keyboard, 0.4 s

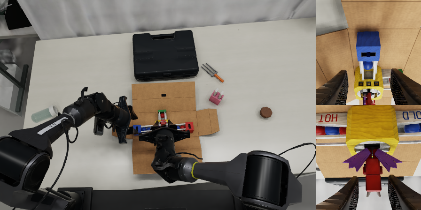R 6 768 253, -3 65 76, -100 1 -5, 34. L -100 784 258, 42 91 2, -6 1 100, 48. Camera 868, -2 92 39, 100 2 0

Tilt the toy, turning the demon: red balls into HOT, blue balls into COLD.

R> d2 r14 s11 k6 e12 j7 L> d4 f37 w1
